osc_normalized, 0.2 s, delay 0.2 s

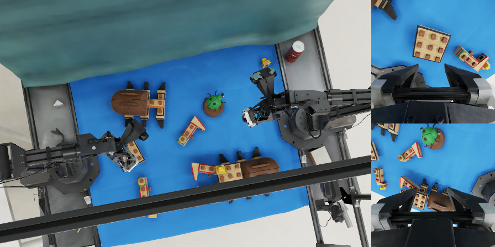R 23 -223 265, 6 30 -95, 24 -93 -28, 66. L -6 252 139, -2 0 -100, -81 -58 1, 55. Camera -193 47 1399, 20 -3 -98, -18 -98 0

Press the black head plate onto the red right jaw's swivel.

[0.000, 0.000, 0.000, 0.000, 0.000, 0.000, -0.97, -0.017, 0.017, -0.100, -0.002, -0.004, -0.081, -0.64]
